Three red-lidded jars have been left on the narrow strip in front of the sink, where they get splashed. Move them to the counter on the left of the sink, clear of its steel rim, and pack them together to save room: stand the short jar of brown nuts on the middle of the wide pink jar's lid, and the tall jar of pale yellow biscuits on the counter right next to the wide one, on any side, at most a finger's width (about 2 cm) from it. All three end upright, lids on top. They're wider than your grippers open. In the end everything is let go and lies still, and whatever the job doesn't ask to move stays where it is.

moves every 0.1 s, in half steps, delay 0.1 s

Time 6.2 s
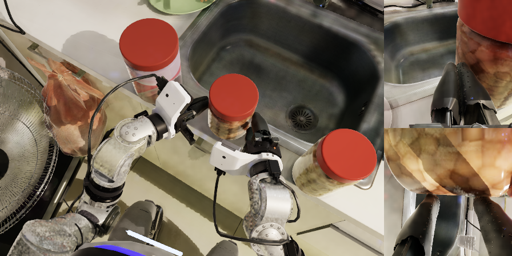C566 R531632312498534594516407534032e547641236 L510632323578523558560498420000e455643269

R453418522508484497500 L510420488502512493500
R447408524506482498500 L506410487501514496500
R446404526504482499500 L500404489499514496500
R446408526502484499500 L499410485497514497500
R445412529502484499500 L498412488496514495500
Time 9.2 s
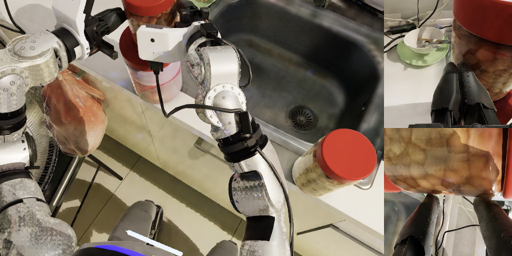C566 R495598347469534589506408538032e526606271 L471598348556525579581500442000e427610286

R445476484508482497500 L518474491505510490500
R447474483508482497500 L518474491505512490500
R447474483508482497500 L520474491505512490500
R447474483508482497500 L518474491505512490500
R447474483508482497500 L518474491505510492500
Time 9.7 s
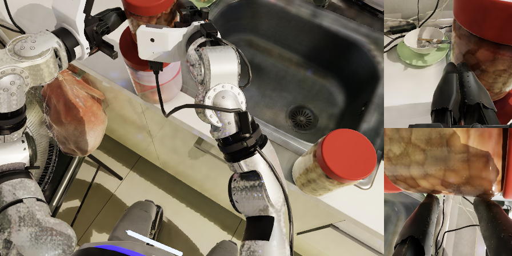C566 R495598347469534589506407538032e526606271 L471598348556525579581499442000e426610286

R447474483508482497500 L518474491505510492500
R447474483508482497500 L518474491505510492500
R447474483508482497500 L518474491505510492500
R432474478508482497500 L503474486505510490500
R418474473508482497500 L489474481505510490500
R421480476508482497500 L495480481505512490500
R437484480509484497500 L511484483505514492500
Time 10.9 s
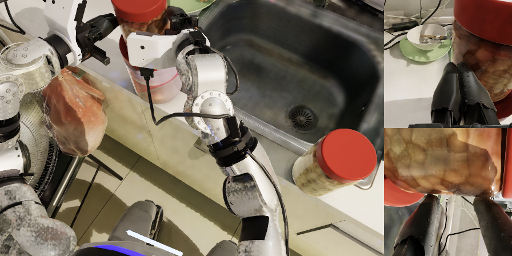C566 R491601346469534589507408538032e524608271 L467600347556524579582499442000e424612283

R467486486505490496500 L510488492501508497500
R478488491501494497500 L507490495500506500500
R487490494501496497500 L501490497498502501500
R498490494501496497500 L491490499
R509490495501498497500 L479490501
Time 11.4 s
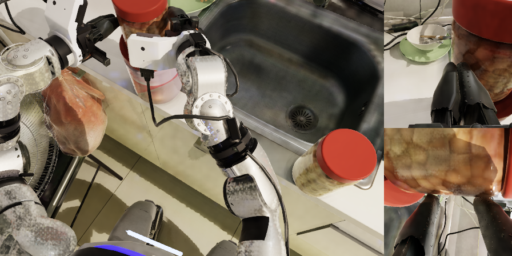C566 R491601346469534589506407537032e525609271 L468601346557525579581500441000e423612283

R509490495 L475490503
R512488498 L470486507
R506488500 L474484510504494499500
R499488498 L477484508504492499500
R497490499 L482486509504494499500
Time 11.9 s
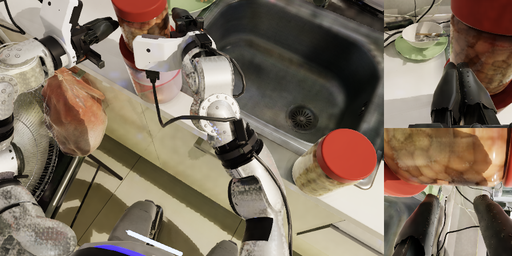C566 R493601345469534589505407537032e526609271 L466601346560526576579499438000e422611282

R497490499 L484486508504494499500
R497488499 L486486507504494499500
R497488499 L484488508502494499500
R497488499 L487488505
R497492499 L492492503
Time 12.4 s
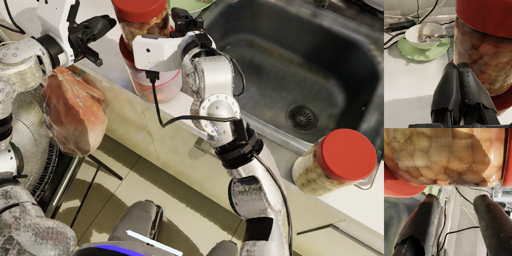C566 R493601345468534589505407537032e527609271 L465600346558525577580499440000e422611281

R500494500 L496494501
L498496501
hold
hold
hold
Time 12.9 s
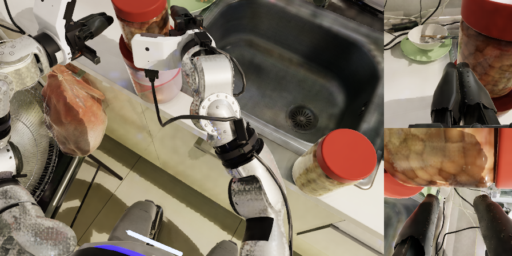C566 R493600345468533589505407537032e528611270 L464599346558525578580499441000e421612281

hold
R518510479496500508500 L496510489500496500500
R533520456495500515500 L491520476500494500500
R554530421493500526500 L489538457500492500500
R560534397491498533500 L489548447498490501500
R563534381491498539505 L491554446500488500514
R564534379489496540505 L494558449500488500510
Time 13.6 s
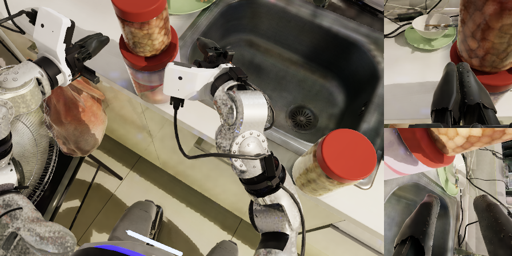C566 R505608332464535586521413544033e537622263 L461607340552527581585499447002e420619276

R562530377491496539514 L503560456501488502528
R561532375489498540512 L509560461501486502521
R557532375488498538517 L515558467499486503532
R558534374488500536512 L521560469499484503522e516544462
R563536375485504535517e515542371 L528560473497484503532
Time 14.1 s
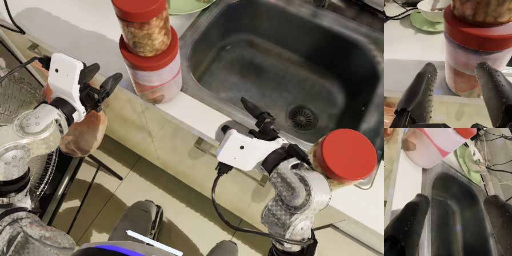C566 R520618305455533583546429553054e545639243 L461620332542527586590498457045e423632267

R565534376487506535512e504532364 L533560475497482503522
R566536378485506533509 L540558477497480503517
R567534380485508535500 L541562479497478503507
R580538386485512535500 L548560480495478504500
R590544390481514537500e476484387 L550558484495476504500
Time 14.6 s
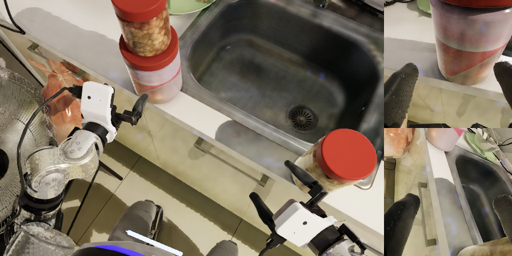C566 R536627279452531582566451557070e543646217 L468633328527530592596499473077e432641262

R604550413478516540500e502464401 L557558486494472502500
R614552433478516544500 L559560491492468503500
R620552486478516544500 L557558498492468503500
R622556524475514543500 L550554503494472502500
R595550550477506536500 L536542504496480501500e540504500
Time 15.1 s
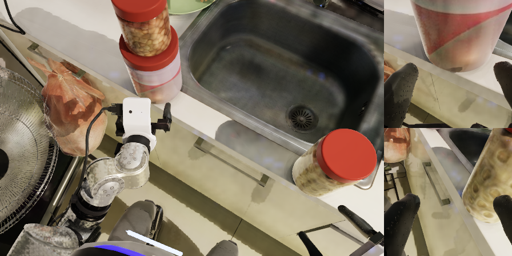C566 R563637268453529583583484553070e547639205 L478646328501536593600499499077e447647260

R570552551479504529500 L529530504498486501500
R542544538483502519500 L522516503498492501500
R529536526485502512500e529468526 L521512499
R515528507488500507500e517476506 L517504494
R506514500493500505500 L516500492
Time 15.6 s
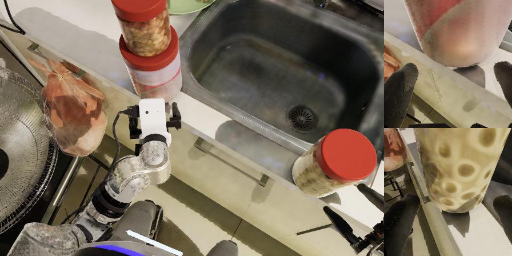C566 R573643277450530581585500553070e557633215 L480651330491537593600502509077e452647261

R499510496 L518498491
R501506496 L518498491
R501504496 L518498491
R500504494 L512498493
R501504496 L507498495
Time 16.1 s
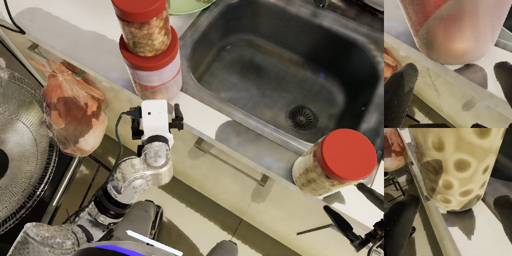C566 R573644277449531581585502553070e558631215 L481651330493537593600501507077e453647261

L503498497
hold
hold
hold
L498500518
L496500536
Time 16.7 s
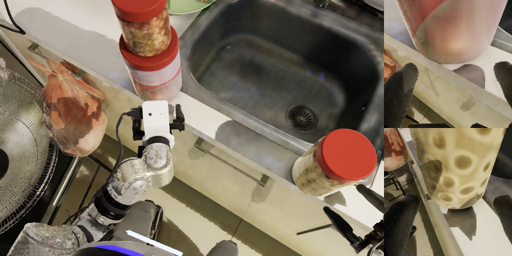C566 R573645277449531580585502553070e558631215 L482651329493537593600501507077e453647261

L494504543
L495506538497498499500
L490506538499492498500
L484502542499484498500
L472502551502476499500
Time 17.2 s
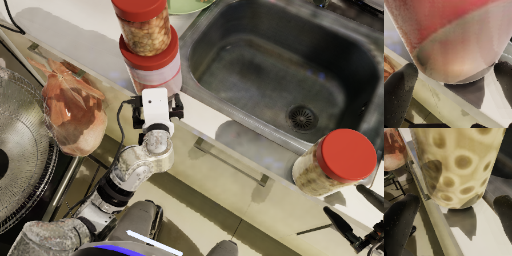C566 R573645277449531580585502553070e558631215 L481651338490536593599500511077e455645266

L461502557503468501500
L448504562503462503500
L439504565504458505500
L432504563504462505500
L426504559503468503500
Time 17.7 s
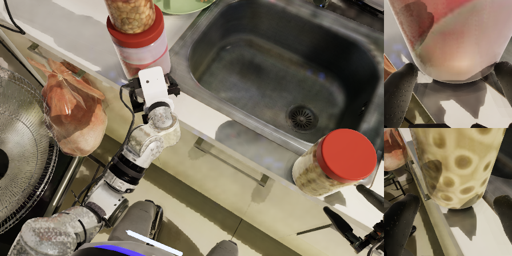C566 R573645277449531580585502553070e558631215 L474651350471534590595499531078e459641273

L423502556501482504500
L421502552501490502500
L423498552
L425498551
L424500549
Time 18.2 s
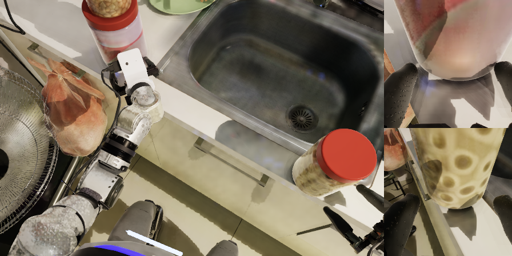C566 R573645277449531580585502553070e558631215 L460651361462532587592500540078e457636280

L422498550
L430498543
L440500535
L454496525
L461494521
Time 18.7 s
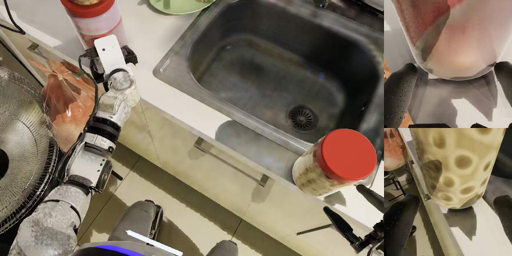C566 R573645277449531580585502553070e558631215 L446652370462533587592500540078e453630286

L473492512
L479492508
L487490505
L487490505
L486490503
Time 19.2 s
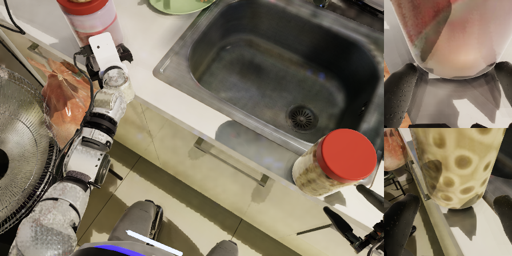C566 R573645277449531580585502553070e558631215 L445653371463534587592499540078e452628287

L486488503
L491490503
L492490503
L497492503
L499492503
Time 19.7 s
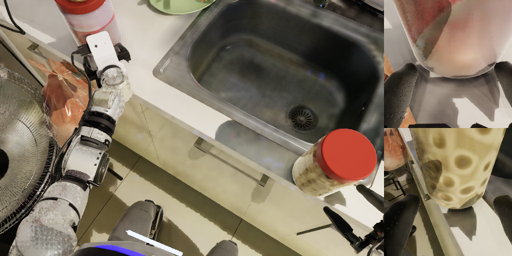C566 R573645277449531580585502553070e558631215 L443653371461534586591500541078e452628287

L501494502
L501494502
L501494502
L501496502
L503496501
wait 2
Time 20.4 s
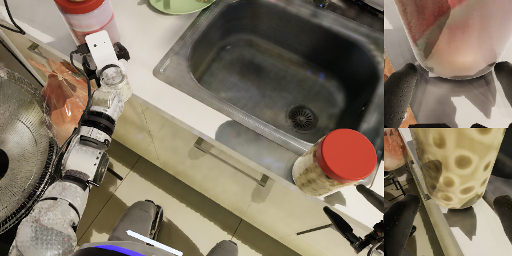C566 R573645277449531580585502553070e558631215 L443652372461533586591500541078e452628287

hold
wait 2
R490498514 L514502476
R480498527499498498500 L525504451
R476498532 L527488418497526499500
R478498532 L524474397497550499500
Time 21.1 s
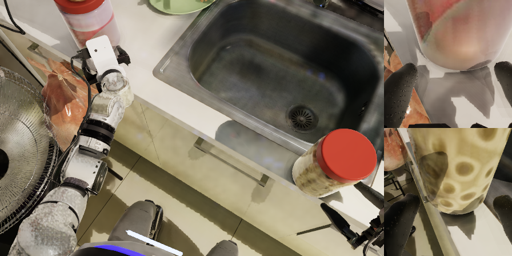C566 R572644279449532580585502553070e558631215 L443652366461532586591500541078e448632282

R472500529e502494493 L525450387500568500494
R464500530e502494487 L535444385501576496494
R445498535 L527454399498566494500
R430498543 L520464414498554494500
R420498550 L512476440500536494500
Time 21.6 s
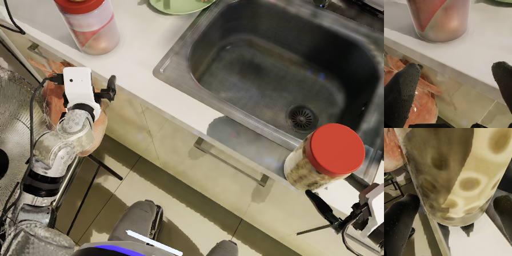C566 R563645287450533580585501553071e557632215 L447642342505532594600502493073e426638262

R411498554 L501484457498524494500
R406498558 L496494476498510494500
R407496560 L491502486
R405498560 L489510493
R406500558 L485512495495496498500
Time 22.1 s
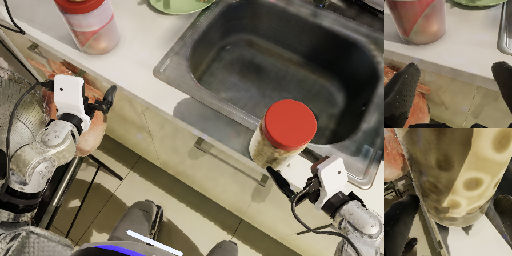C566 R544644299449531580585502553071e554637221 L449638337517530594598501482073e421635257

R408502557 L485514495496496499500
R406504558 L485514495495496498500
R406502558 L489510498
R407504555 L491506499
R407504555 L494506500
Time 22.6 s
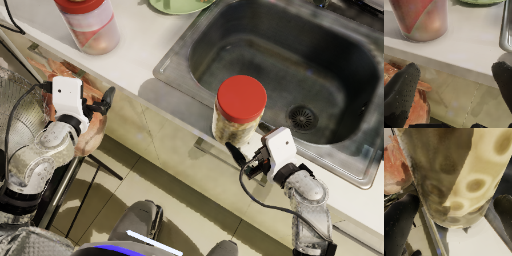C566 R526644311449531580585502553071e549641232 L447639336516532593599500483073e421635256

R406504558 L497502499
R407504560
R409506559
R408506557
R408506557
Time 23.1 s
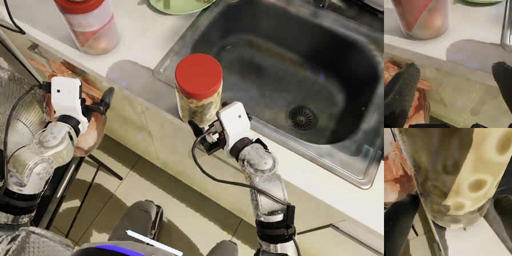C566 R505644325450531581585502552071e537641247 L447640336516532593599499483073e421635256

R404504558
R406502558
R402500557
R402500557
R414500551
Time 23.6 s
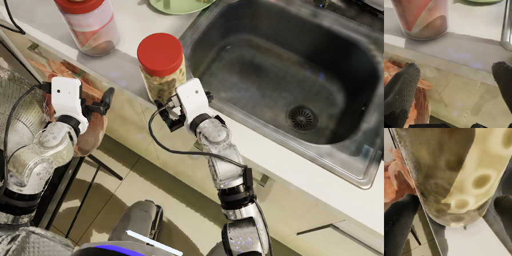C566 R486644337450532580585503552072e524636258 L447640336516532593599499483073e421635256

R424500543
R443500529
R453498522
R472496510
R477494502505496496500
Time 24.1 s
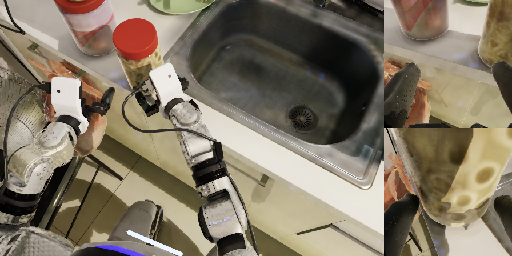C566 R476646345451533580586503551072e515628265 L447640336516532593599499483073e421635256

R480490499505496496500
R480486499505496496500
R480488497505496496500
R480486497505494496500
R482486498506494498500
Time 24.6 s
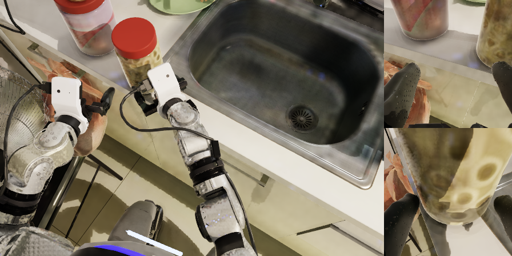C566 R476646345452533581586501551072e514628265 L447640336516532593599499483073e421635256

R487488498504496499500
R491492499
R496496499
R497496499
hold
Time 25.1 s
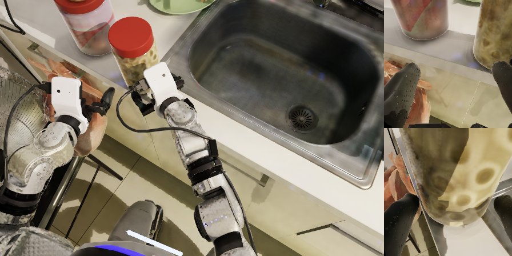C566 R474645344451533581585500552072e514627265 L447640336516532593599499483073e421635256

hold
hold
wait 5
R515502477500500500506 L508502499500496500500
R528502456500500500506 L518504496500494500500
R557492430 L540506492501486502500
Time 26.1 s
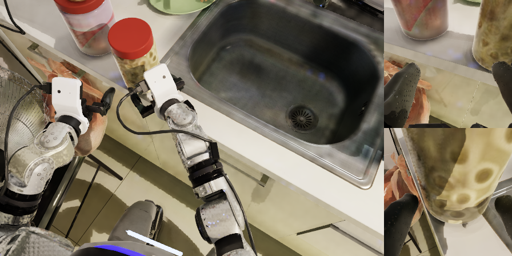C566 R476645342450533580585501553075e516630263 L447640336515532593599499484073e422636256

R582478421502502499500 L557508486499480503500
R596472414 L568508483499476503500
R593468411503500501500 L568510482499476504500
R598470413501502502495 L566512489500474506500
R600474412501502504495 L566510495500474506500
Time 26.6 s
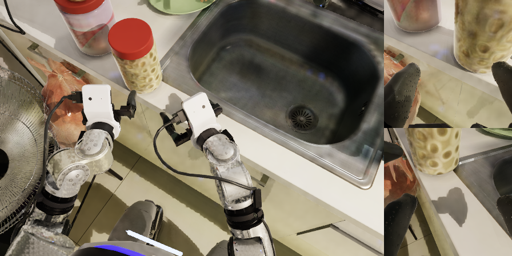C566 R496643325453533582587499550076e530642250 L460642334500533594600498501073e435643260

R603476414499504504500 L564512506499474504500
R605476415 L560514512499472504500
R591478428 L549510518500476506500
R578484440501504502500 L542508521500480506500
R553486459 L528504519502486506500
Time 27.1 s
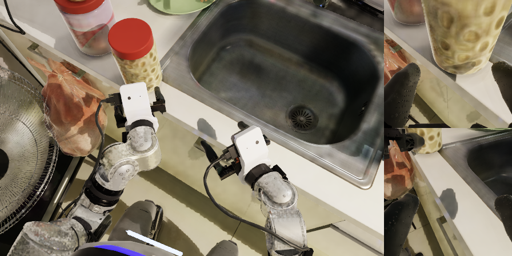C566 R518638306454532583587500549073e543644235 L472644336478534592597500523073e452645266

R544492469 L524502514501490504500
R527496486 L516498509
R517500494 L516494503
R510502498 L513492502
R508504499 L515490501
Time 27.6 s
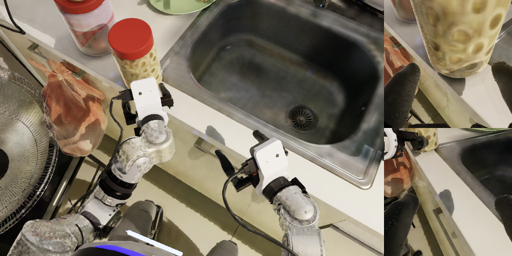C566 R523637302454531583588500548073e546644230 L473645338473534590596501529073e456644268

R508504499 L515490501
R508504499 L515490501
R508506499 L513494500
R506506500 L506496500
R504504501 L504498501
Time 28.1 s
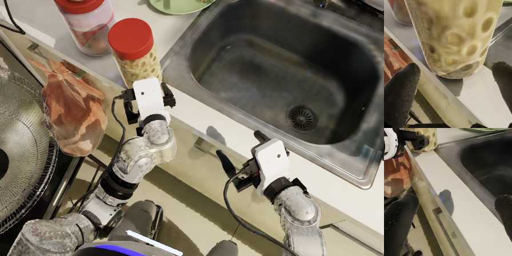C566 R523637302455532583588500548073e546644230 L474644338474533591596501527073e457644268

hold
hold
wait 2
L495500515
L489500529501500497500
L487500535
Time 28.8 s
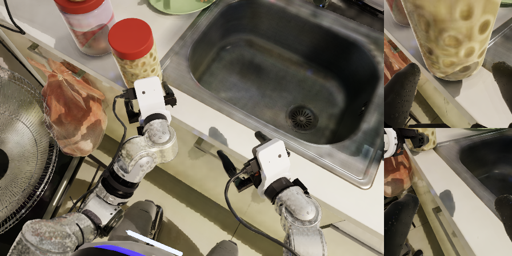C566 R524637302455532583588501547073e546644229 L474644339473532591596502528073e457644269

L488502532
L481502530499498498500
L473502531499494498500
L461504538499492498500
L450504544499488498500
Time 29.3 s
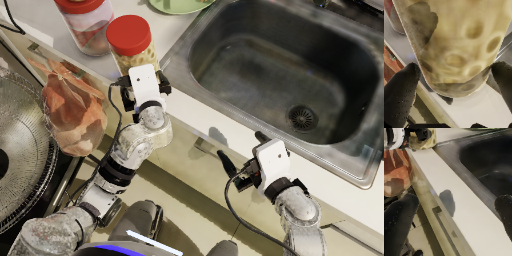C566 R524637302455532583588501547073e546644229 L471644347472532591596500529073e456641273

L446504545499488498500
L448502545499486498500
L459502534500490500500
L468502524498492501500
L479500512
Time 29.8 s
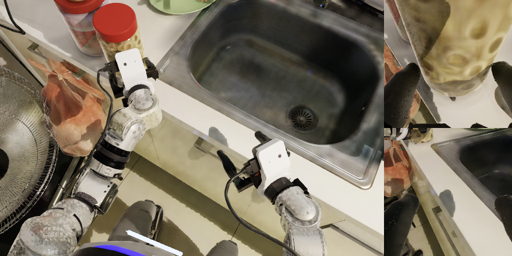C566 R524637302455532583588501547073e546644229 L462645355466533588594500535073e454638277

L486498507
L491496503
L491496503
L490496502
L492496503
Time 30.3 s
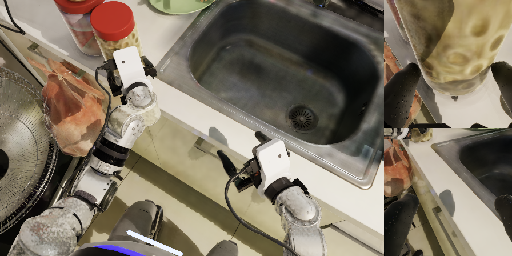C566 R524637302455532583588501547073e546644229 L462645356466533588593500536073e454638278

L494496502
L496498501
hold
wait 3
L508498480502500499505
L515498460502500499505
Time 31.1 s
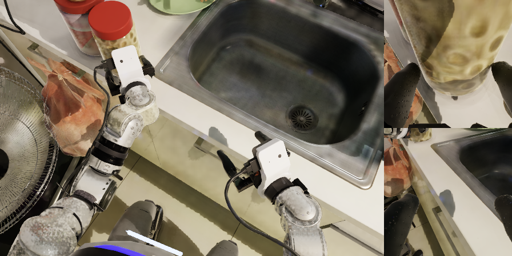C566 R524637302455532583588501547073e546644229 L461645356465533588593500537073e453638277

L521486424502520499500
L523476400500542500500
L524468408502546499500
L528470430501540497500
L520488463499522498500
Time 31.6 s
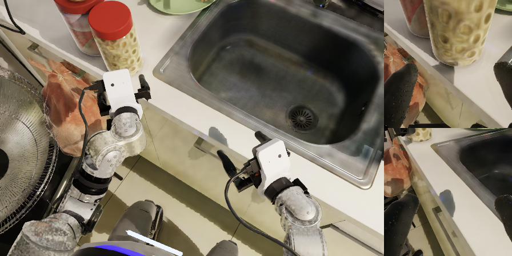C566 R524637302455532583588501547073e546644229 L463640339482531593598500519077e446644268

L510500481497510499500
L504508494
L502510495
L502510495
L502510495
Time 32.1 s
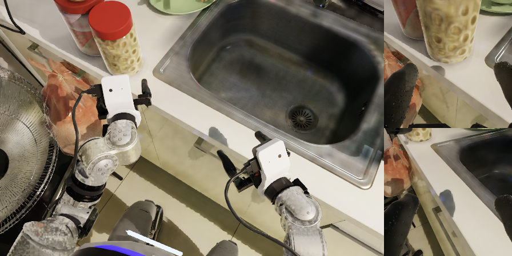C566 R524637302455532583588501547073e546644229 L464639338486530594599500515077e445644267

L501508496
L501504497
hold
hold
hold
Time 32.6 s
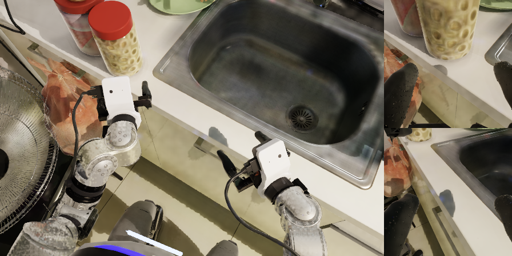C566 R524637302455532583588501547073e546644229 L464640337486532594599500515077e445644266

hold
hold
hold
hold
hold
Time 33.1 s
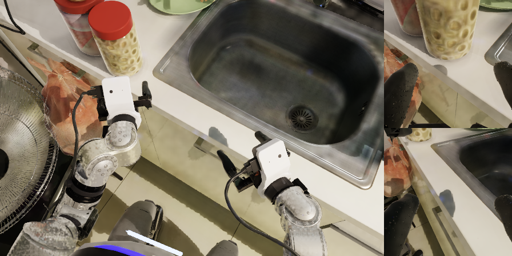C566 R524637302455532583588501547073e546644229 L464640337486532594599500515077e445644266

hold
hold
hold
hold
hold
